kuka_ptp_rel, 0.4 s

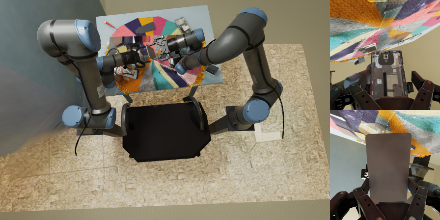R joints -42 -135 -109 38 138 141, 398 73 144, -16 95 -28, -92 -25 -30, 79. L joints -92 -130 -142 53 27 -127, 404 94 114, 33 -90 -29, 92 24 31, 87. Camera -178 -7 1118, 22 0 -98, -3 -100 -1

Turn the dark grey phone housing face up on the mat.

R: PTP_REL {A1 0.04, A2 0.03, A3 -0.05, A4 0.00, A5 -0.09, A6 0.02}
R: GRIP(68.7)
L: PTP_REL {A1 -2.03, A2 -0.91, A3 1.79, A4 1.42, A5 1.57, A6 -2.65}
